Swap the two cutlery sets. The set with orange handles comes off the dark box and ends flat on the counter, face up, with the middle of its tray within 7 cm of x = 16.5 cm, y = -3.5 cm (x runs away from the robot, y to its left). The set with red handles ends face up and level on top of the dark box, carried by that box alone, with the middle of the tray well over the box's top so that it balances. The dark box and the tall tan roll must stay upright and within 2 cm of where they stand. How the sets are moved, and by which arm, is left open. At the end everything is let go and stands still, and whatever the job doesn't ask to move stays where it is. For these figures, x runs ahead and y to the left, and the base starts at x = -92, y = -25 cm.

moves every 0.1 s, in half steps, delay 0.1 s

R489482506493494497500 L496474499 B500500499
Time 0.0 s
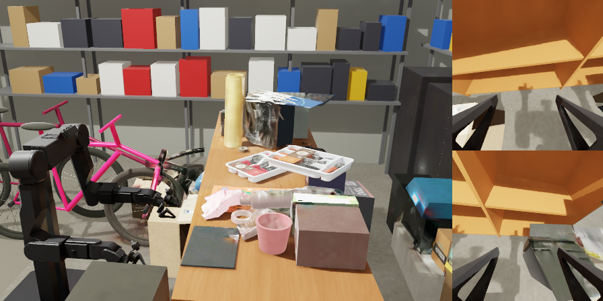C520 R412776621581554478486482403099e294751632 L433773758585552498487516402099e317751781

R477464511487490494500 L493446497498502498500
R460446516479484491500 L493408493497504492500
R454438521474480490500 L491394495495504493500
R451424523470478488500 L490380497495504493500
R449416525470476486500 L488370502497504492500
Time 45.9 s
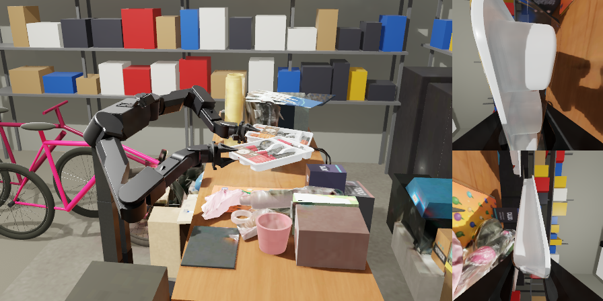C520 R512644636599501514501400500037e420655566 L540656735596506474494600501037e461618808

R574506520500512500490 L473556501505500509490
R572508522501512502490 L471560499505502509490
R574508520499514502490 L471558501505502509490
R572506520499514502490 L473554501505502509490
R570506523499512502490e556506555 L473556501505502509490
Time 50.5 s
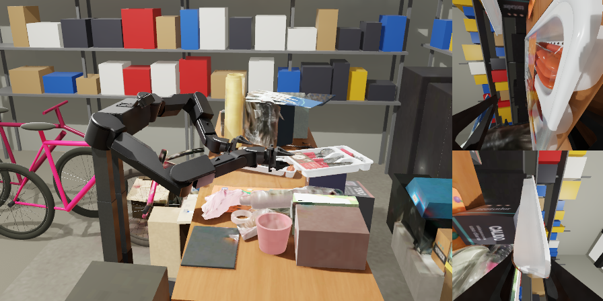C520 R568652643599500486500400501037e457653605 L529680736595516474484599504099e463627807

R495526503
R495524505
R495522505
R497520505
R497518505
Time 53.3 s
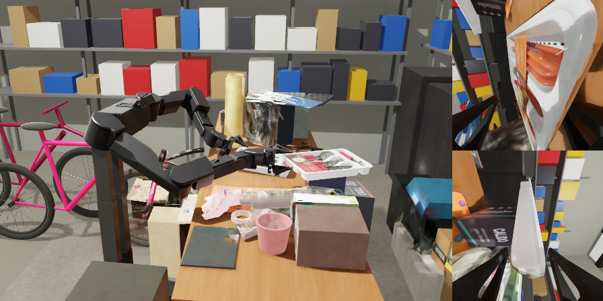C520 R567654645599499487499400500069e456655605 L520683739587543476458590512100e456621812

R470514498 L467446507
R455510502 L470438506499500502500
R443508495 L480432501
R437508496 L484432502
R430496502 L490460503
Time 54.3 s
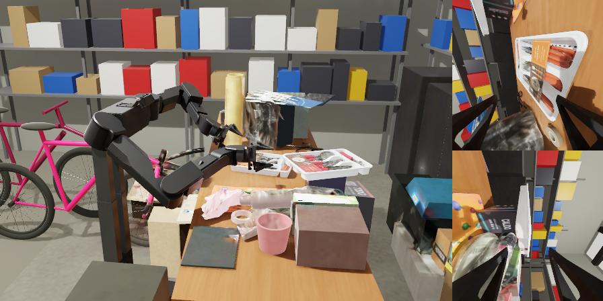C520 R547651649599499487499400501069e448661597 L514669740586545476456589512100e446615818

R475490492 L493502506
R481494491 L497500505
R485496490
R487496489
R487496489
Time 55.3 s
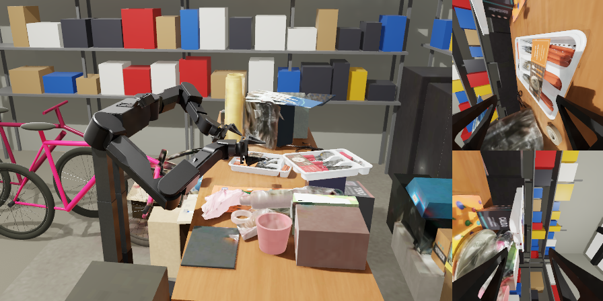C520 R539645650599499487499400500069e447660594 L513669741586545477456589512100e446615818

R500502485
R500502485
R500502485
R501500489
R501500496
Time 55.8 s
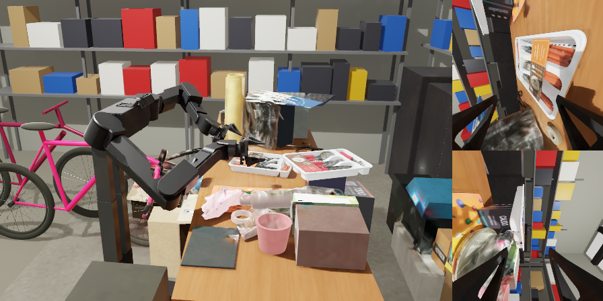C520 R539646649599500487500400500069e446660593 L513669741586545477456589512100e446615818

hold
hold
hold
hold
hold
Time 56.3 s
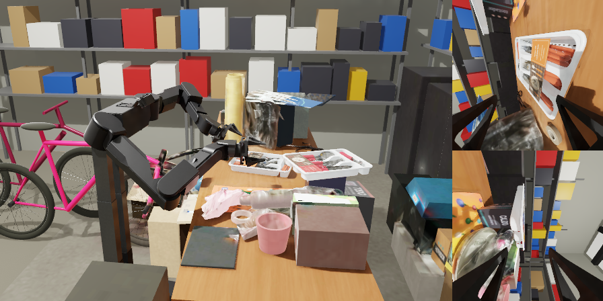C520 R539646649599500487500400500069e446660593 L513669741586545477456589512100e446615818

hold
hold
hold
hold
hold
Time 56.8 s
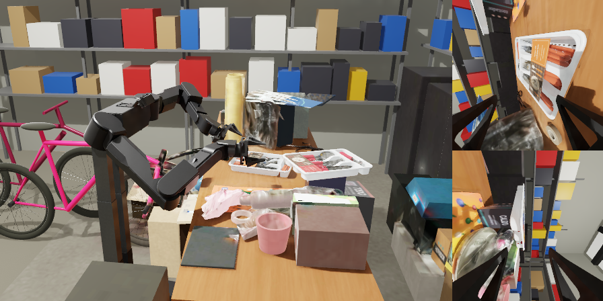C520 R539646649599500487500400500069e446660593 L513669741586545477456589512100e446615818

hold
hold
hold
hold
hold
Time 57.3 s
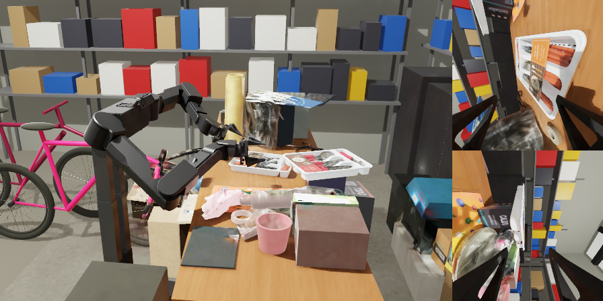C520 R539646649599500487500400500069e446660593 L513669741586545477456589512100e446615818

done
